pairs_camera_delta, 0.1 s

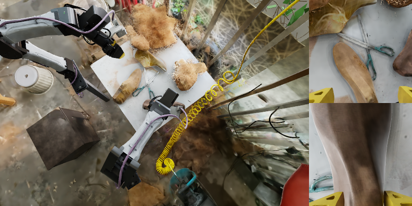R 33 31 833, 3 -1 100, -12 99 2, 34. L -163 -242 735, 59 27 76, 48 65 -59, 57. Camera 912, 0 -19 -98

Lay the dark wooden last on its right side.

R: position x=+12 y=-29 z=-15 rotation rx=+13.7 ry=+6.4 rz=+7.3 grip=-34 | L: position x=+0 y=+0 z=+0 grip=+1
